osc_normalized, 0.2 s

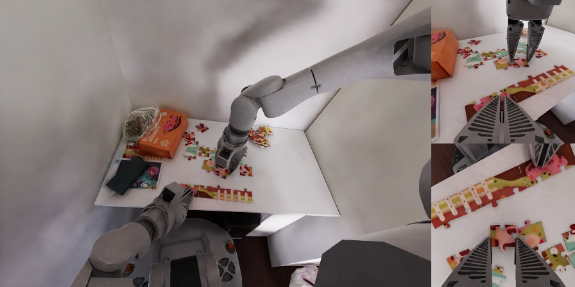R 387 -185 16, 1 0 -100, 63 78 0, 48. L 302 -35 18, 59 -50 -64, -65 -76 0, 5. Base. Head -14 52. Camera 53 9 625, 59 -23 -77, -19 -97 15

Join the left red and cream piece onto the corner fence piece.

[0.010, 0.002, 0.047, 0.003, -0.010, 0.004, 0.24, 0.000, 0.000, 0.000, 0.000, 0.000, 0.000, 0.90, 0.000, 0.000, 0.000, 0.000, 0.005]
